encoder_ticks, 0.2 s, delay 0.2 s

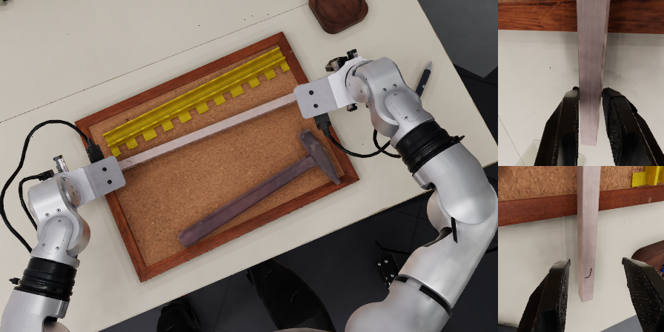R joints -63 -71 60 22 1 7 55, 366 -287 71, 40 1 -92, 92 1 40, 40. L joints -66 44 -60 20 19 37 -65, 381 181 29, 33 7 -94, -94 1 -33, 17. Camera 136 -35 850, 19 -8 -98, -39 -92 0
1329,1239,2734,2303,2058,2128,2676,40,1299,2546,1362,2275,2265,2464,1308,17

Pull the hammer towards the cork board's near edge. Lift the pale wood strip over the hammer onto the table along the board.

1347,1281,2746,2337,2048,2140,2636,40,1299,2546,1362,2275,2265,2464,1308,2
